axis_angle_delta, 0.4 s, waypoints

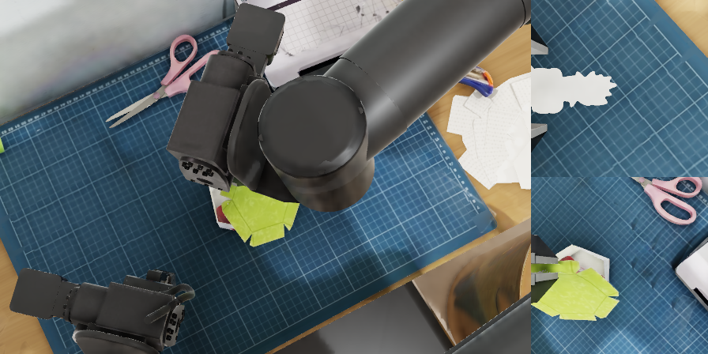R 330 -12 155, 0 0 -100, -74 -67 0, 9. L 241 156 37, 0 0 -100, 73 -68 0, 65. Camera 172 37 836, 19 -11 -98, -51 -86 0

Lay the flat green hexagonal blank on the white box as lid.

right position: 1.7 1.7 -2.4; rotation: 0.19 0.94 -0.30 0.4; gripper: 0.0
left position: 0.0 0.0 0.0
